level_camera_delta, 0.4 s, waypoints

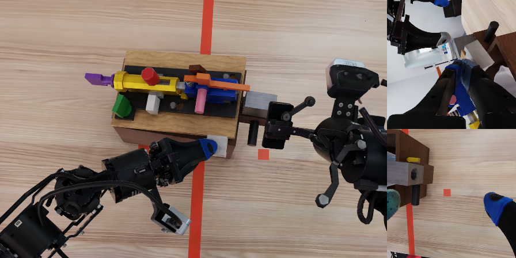R 162 654 176, -15 88 45, 98 20 -8, 94. L 27 641 136, 90 24 37, -28 96 6, 0. Camera 819, 0 97 24, 100 0 0

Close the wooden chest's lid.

R500500500500500500501 L505514498500499501500
